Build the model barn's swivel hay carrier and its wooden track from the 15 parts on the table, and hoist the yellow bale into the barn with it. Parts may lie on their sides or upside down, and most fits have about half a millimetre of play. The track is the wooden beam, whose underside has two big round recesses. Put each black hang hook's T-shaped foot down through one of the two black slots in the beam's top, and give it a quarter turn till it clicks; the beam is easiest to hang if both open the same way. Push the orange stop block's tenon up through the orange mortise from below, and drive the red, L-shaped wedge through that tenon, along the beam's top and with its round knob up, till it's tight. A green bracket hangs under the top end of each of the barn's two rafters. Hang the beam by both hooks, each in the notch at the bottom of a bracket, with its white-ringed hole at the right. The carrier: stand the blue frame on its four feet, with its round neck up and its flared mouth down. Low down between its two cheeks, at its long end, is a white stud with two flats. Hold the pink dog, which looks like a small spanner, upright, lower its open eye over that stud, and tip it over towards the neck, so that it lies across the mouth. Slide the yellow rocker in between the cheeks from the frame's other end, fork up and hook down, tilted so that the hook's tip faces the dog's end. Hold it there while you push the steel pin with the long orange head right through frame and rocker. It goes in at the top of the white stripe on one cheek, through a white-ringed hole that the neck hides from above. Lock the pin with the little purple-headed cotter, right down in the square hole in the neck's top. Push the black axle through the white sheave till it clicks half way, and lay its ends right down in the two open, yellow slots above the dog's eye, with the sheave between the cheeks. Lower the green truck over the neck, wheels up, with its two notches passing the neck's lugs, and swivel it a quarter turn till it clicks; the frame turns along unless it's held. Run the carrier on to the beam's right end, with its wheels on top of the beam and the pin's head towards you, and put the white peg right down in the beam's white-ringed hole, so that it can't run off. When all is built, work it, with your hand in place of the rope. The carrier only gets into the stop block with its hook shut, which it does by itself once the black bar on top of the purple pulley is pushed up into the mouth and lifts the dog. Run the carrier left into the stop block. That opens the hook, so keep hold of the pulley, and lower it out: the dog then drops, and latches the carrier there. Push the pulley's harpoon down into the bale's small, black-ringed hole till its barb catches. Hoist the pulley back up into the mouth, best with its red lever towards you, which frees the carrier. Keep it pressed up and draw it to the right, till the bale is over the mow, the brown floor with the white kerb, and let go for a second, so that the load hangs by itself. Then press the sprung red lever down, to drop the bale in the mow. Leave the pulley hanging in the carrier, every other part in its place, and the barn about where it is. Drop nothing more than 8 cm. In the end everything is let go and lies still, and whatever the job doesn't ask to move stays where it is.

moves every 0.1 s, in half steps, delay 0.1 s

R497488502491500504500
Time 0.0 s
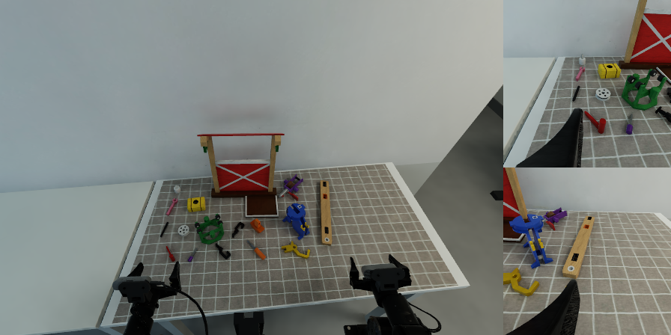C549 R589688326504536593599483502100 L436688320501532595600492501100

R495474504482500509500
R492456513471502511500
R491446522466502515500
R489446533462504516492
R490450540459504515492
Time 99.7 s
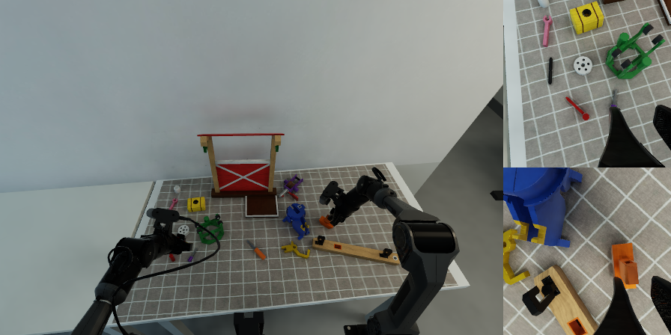C549 R574710373478596518564501577024 L446686337510587548599499483034

R504504499
R504504499
R504502499
R504504499
R504504499
R504504499
R504504499
R504504499
R504502499
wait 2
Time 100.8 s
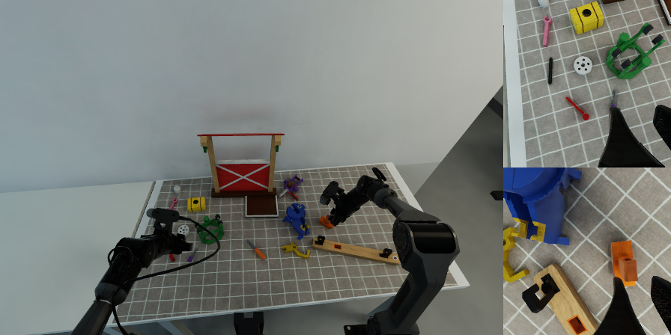C549 R575710372479596517564500577024 L446686337510587548599499483034

hold
R517496470496484491505
R534488438494470482505
R556482401490452473516
R570482379485442466514
R572502382483442467518
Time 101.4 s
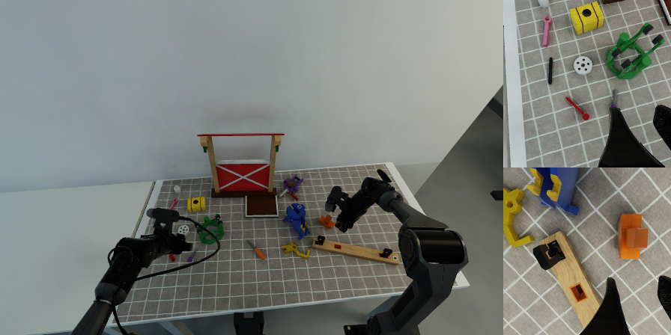C549 R581706363486598512551497586038 L446686337510587548599499483034

R569520395483446470511
R548544427485460479506
R530560450488474487500
R515546477495486494500
R506530491498492497500
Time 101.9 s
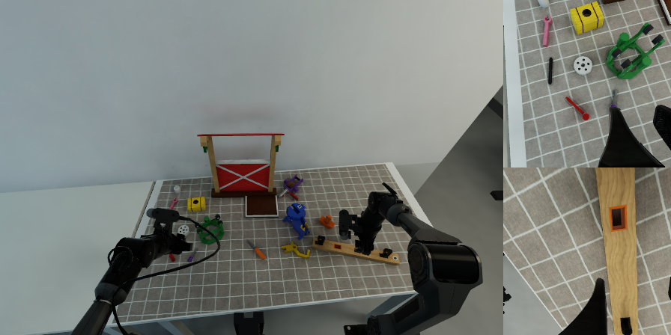C549 R591710347499600500525500597052 L446686337510587548599499483034

R502516496
R501512494
R499512496
R498512494
R498512494
R499512496
R499512496
R498512494
R499512496
R499512496
R499512496
R499512496
R499512496
R498510494
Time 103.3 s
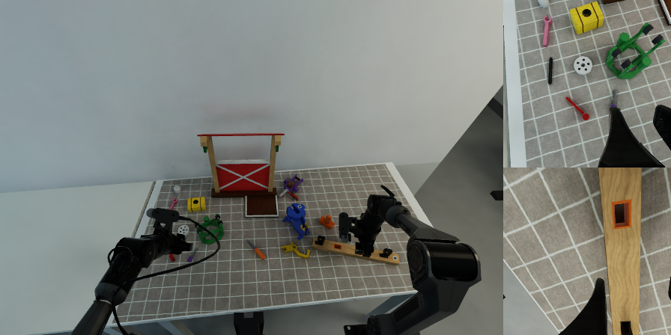C549 R592712347500600500523500597052 L446686337510587548599499483034

R499506496
hold
hold
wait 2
R498520497
R496534498500500503500
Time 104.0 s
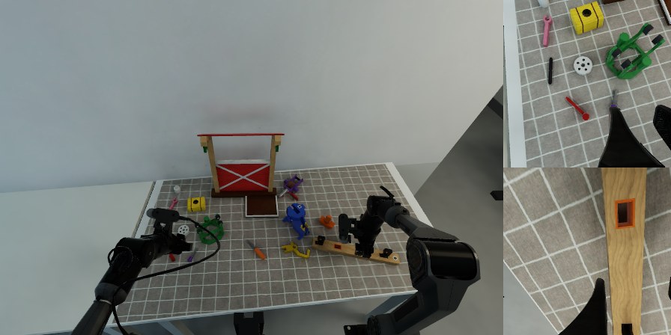C549 R592713346500600500522500597052 L446686337510587548599499483034

R497540500
R497530502
R497524502
R496520501
R496520501
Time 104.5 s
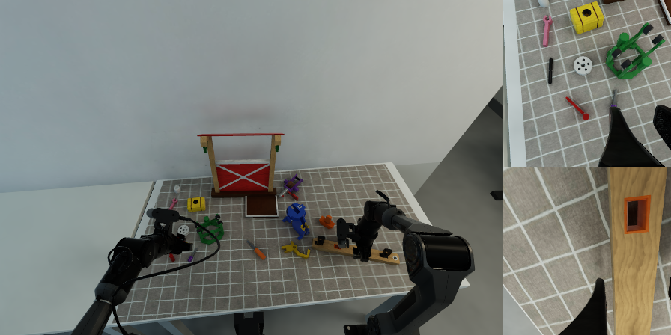C549 R592720346500600500521500598052 L446686337510587548599499483034

R496518501
R496518501
R496518501
R496516501
R496510501
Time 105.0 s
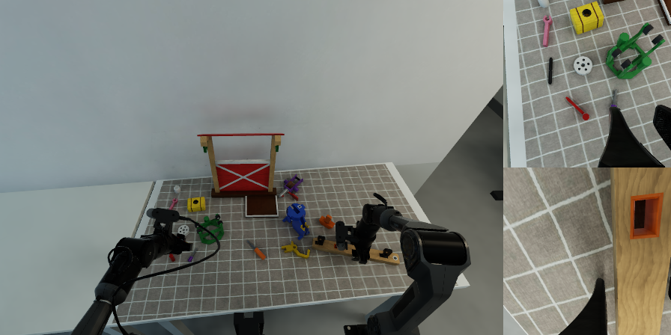C549 R592724346500600500521500598052 L446686337510587548599499483034

R496504501
R496500501500502503460
R496500501500502503460
R497500500500502503462
R497500500500502503465
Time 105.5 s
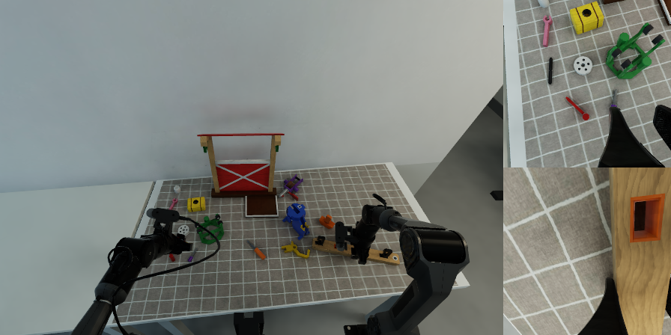C549 R592725346500600500521500598036 L446686337510587548599499483034

R497500500500502503465
R497500500500502500465
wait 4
R500474503
R500446503
R502420509500506500490
R505400521504510499490
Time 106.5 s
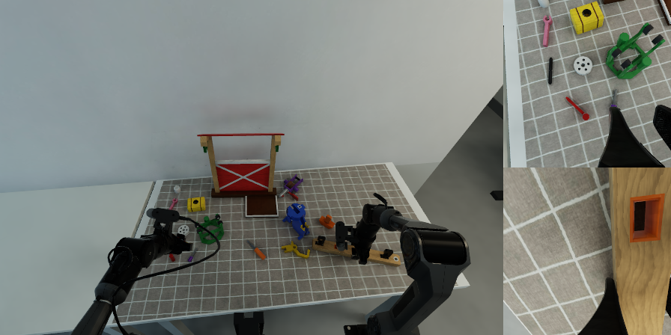C549 R592722345500600498522502597036 L446686337510587548599499483034

R506394545504524499490
R505392564503536498490
R497406577502542499490
R493426578502542499490
R491450559500534500490
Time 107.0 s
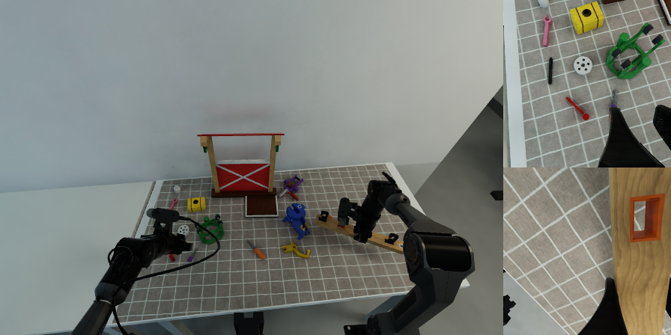C549 R592705356500600499541501591036 L446686337509587548599499483034

R486470552501528502490
R484482549503524500490
R483488547504520502490
R484488542504518502490
R488490531504512502490
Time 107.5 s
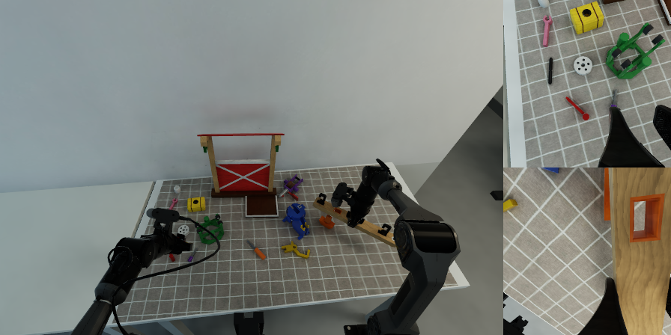C549 R590704365500600498557502582036 L446686337509587548599499483034

R491494522504508502490
R492496516506504501490
R492496516507504502490
R491496519508504501490
R490498517507504502490
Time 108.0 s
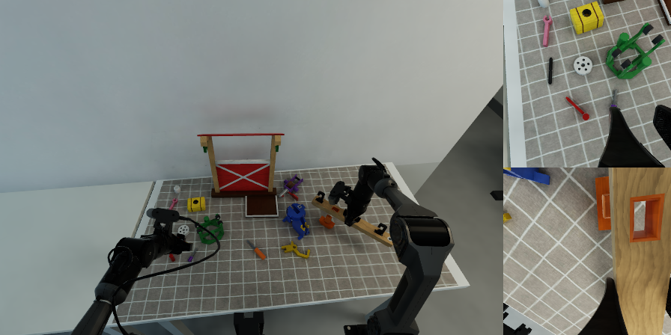C549 R589706367500600496561503579036 L446686337509587548599499483034

R491498514506502501490
R494494512
R494488509
R496484508
R496484508507500502490
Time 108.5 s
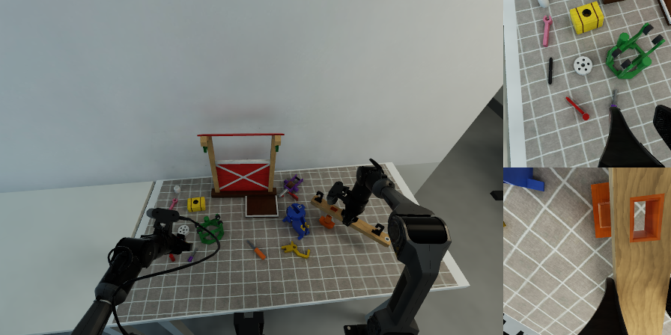C549 R588708368500600497562502578036 L446686337509587548599499483034

R497484510507500502490
R497484510506500501490
R497482510506500501490
R497482510506500501490
R497482510507500502490
R498482511507500502490
R498482511507500502490
R497482510506500501490
R497482510506500501490
R498482511506500501490
R498482511507500502490
R498482511507500502490
R498480511507500502490
R498482511506500501490
R498482511506500501490
R498480511507500500490
R498480511508500501490
R498480511508500501490
R498480511506500501490
R497480510506500501490
R498480511506500501490
R498480511508500501490
R498480511508500501490
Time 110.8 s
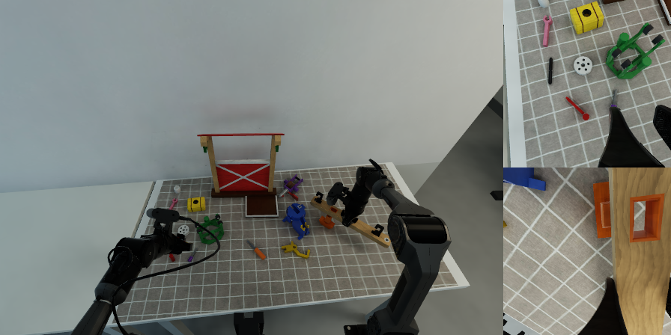C549 R588709368500600497562503578036 L446686337509587548599499483034

R498480511507500500490
R498480511506500501490
R500478510506500501490
R498478511508500501490
R498480511508500501490
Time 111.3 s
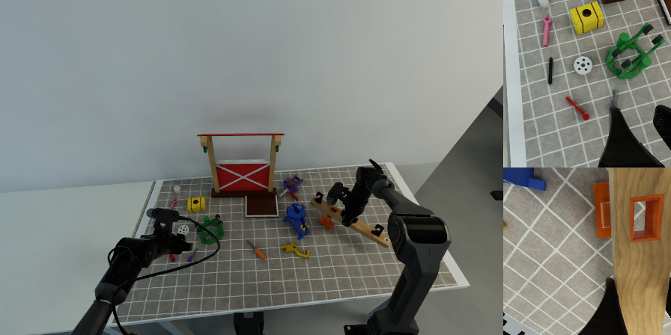C549 R588709368500600497562503578036 L446686337509587548599499483034

R498480511507500500490
R498480511506500501490
R498478511506500501490
R498478511508500501490
R498478511508500501490
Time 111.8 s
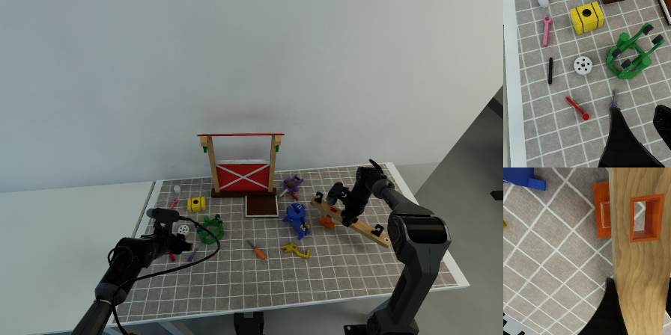C549 R588709368500600497562503578036 L446686337509587548599499483034

R498480511507500500490
R498480511506500501490
R498478511506500501490
R498478511508500501490
R498478511508500501490
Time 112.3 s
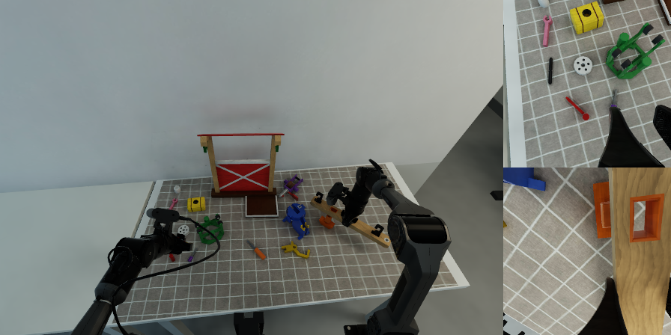C549 R588709368500600497562503578036 L446686337509587548599499483034

R498480511507500500490
R498480511506500501490
R498478511506500501490
R498478511508500501490
R498478511508500501490
R498480511507500500490
R498480511506500501490
R498478511506500501490
R495476506508500501490
R490472503510500500490
R486472498510498500490
R485470496511498502490
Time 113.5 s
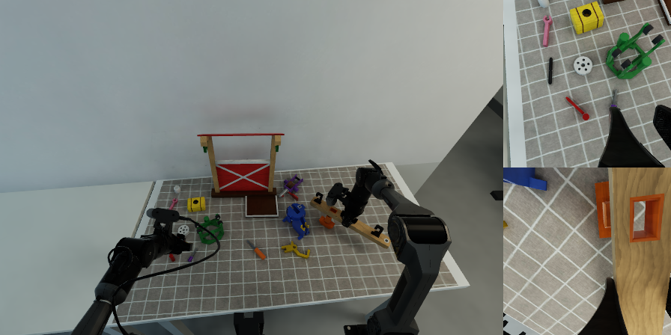C549 R587709367500600497562503578036 L446686337509587548599499483034

R486470498511500502490
R486470498511500502490
R488472501511500502490
R491478504510500500490
R493486508508500501490
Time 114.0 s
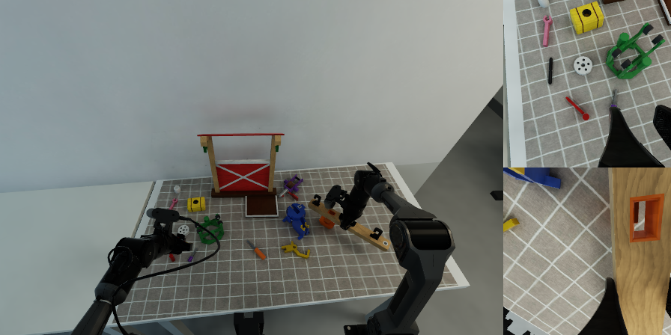C549 R585708364500600498562502579036 L446686337509587548599499483034

R494488509508500501490
R496486511508500501490
R496482511508500501490
R496480511507500502490
R497480510506500501490
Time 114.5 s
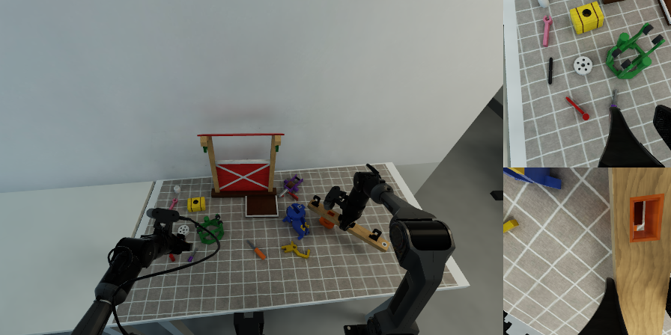C549 R585709364500600498562501579036 L446686337509587548599499483034

R497480510506500501490
R496480511508500501490
R497480512508500501490
R497480512508500501490
R497480510506500501490
R497480510506500501490
R497480510506500501490
R497480512508500501490
R497480512508500501490
R497482512508500501490
R498482511506500501490
R497482510506500501490
R497482510506500501490
R497482512508500501490
R497482512508500501490
R497482512508500501490
R497482510506500501490
R497482510506500501490
R497482510506500501490
R498482511508500501490
R498482511508500501490
R498482511506500501490
R499484508
R499484508
R498486507
R498488507
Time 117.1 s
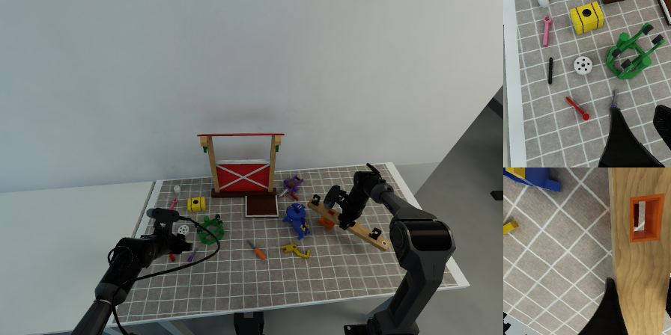C549 R585708365500600499562501579036 L446686337509587548599499483034

R498488507
R498488507
R498488507
R498488507
R498488504
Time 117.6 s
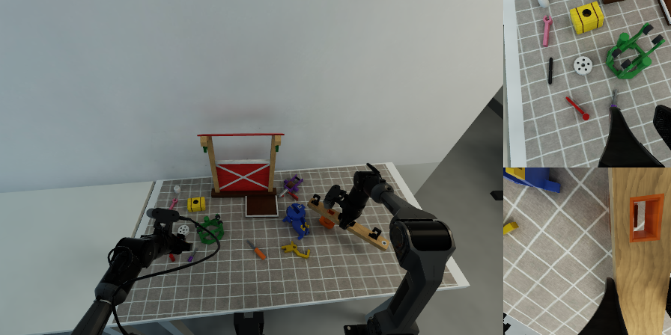C549 R584708365500600500562500579036 L446686337509587548599499483034

R498492501
R500494500
R500496500
R500496500
R500496500
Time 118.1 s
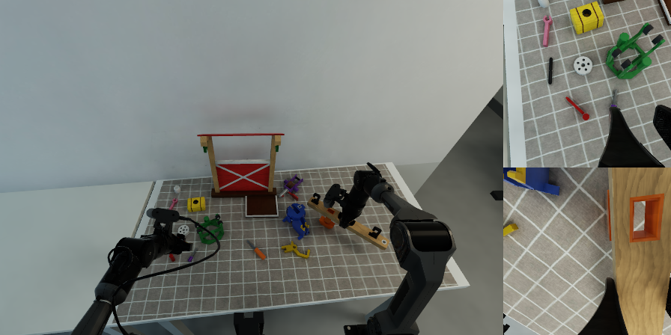C549 R584707366500600501562499579036 L446686337509587548599499483034

R499496498
hold
hold
hold
hold
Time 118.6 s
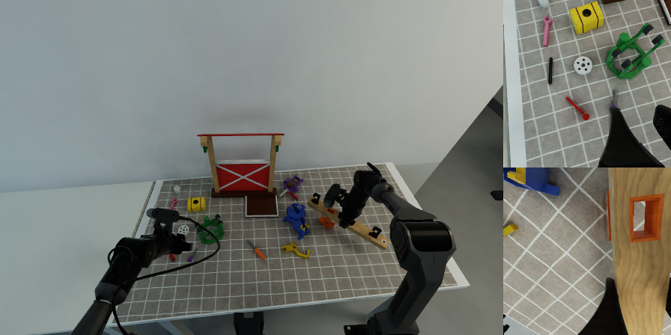C549 R584707366500600501562499579036 L446686337509587548599499483034

hold
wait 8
R503506498
R504510495497502500490
R504510495
R502508496
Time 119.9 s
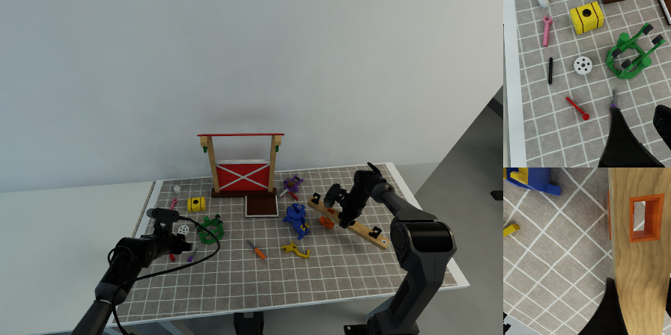C549 R584707366499600501562500579036 L446686337509587548599499483034

R503508498
R503506498
R503508498
R503508498
R503506498
R503506498
R503508498
R503508498
R503508498
R503506498
R503508498
R503506498
R503506498
R502506499
R502506499
R502506499
R503506498
R503506498
R502506499
R503504500
R503504500
R503506500
R503504500
R503504500
R503506500
R503506500
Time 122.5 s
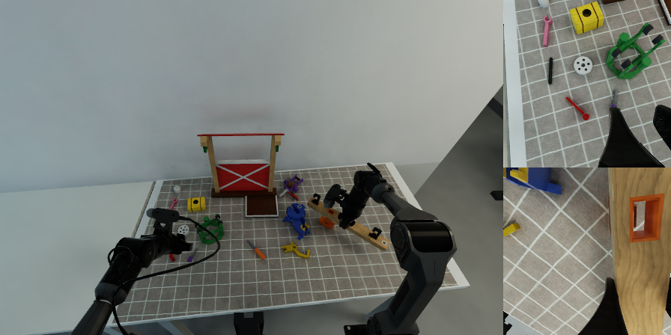C549 R584707365499600500562500578036 L446686337509587548599499483034

R503504500
R503504500
R503504500
R503504500
R502506499
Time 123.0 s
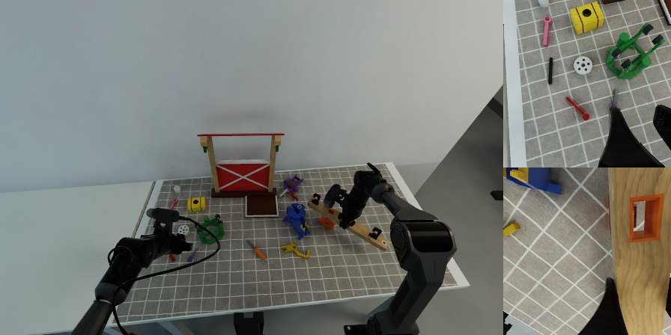C549 R584707365499600500562500578036 L446686337509587548599499483034

R502504499
R500504500
R500504500
R500504500
R503504500
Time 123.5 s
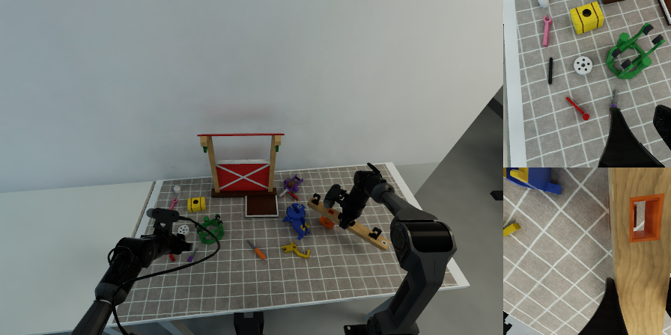C549 R584707365499600500562500578036 L446686337509587548599499483034

R503504500
R503504500
R500504500
R500504500
R500504500
